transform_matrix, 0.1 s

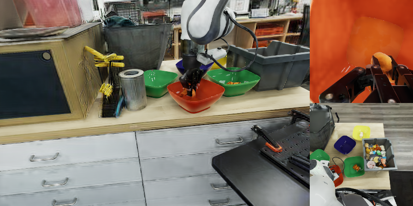R 468 171 62, -2 0 -100, -33 94 1, 19. Camera -97 576 402, 81 -33 -49, -42 -91 -7
matrix: -0.944 -0.330 -0.020 0.468 -0.330 0.944 -0.001 0.171 0.020 0.006 -1.000 0.062; gripper: 0.019

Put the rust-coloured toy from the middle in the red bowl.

matrix: -0.944 -0.329 0.003 0.470 -0.329 0.944 0.007 0.172 -0.005 0.005 -1.000 0.050; gripper: 0.000
